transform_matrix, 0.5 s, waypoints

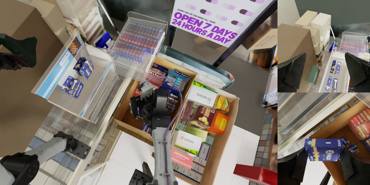R 324 3 453, 27 75 -60, 79 -53 -31, 68. L 256 315 875, 94 33 -8, 34 -94 0, 87. Camera 159 -87 1228, 27 13 -95, 43 -90 0
right matrix: 0.550 0.792 0.266 0.324 0.392 -0.526 0.755 0.003 0.737 -0.311 -0.600 0.453; gripper: 0.068
left matrix: 0.075 0.336 0.939 0.256 0.029 -0.942 0.335 0.315 0.997 0.002 -0.080 0.875; gripper: 0.087

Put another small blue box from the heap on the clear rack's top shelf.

right matrix: 0.308 0.916 0.257 0.336 0.305 -0.351 0.886 0.032 0.901 -0.194 -0.387 0.542; gripper: 0.064
left matrix: 0.074 0.335 0.939 0.256 0.028 -0.942 0.334 0.315 0.997 0.001 -0.079 0.875
